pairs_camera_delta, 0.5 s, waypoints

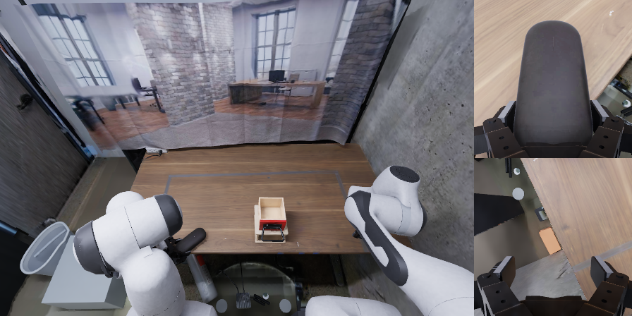R 455 257 825, 3 66 75, 43 -69 59, 73. L -257 431 1055, 55 10 83, 66 55 -51, 67. Camera 1089, -3 -66 -75

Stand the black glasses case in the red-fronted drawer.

R: position x=+0 y=+0 z=+0 grip=-1 | L: position x=+60 y=-111 z=-96 rotation rx=-6.7 ry=+6.9 rz=+29.1 grip=-40
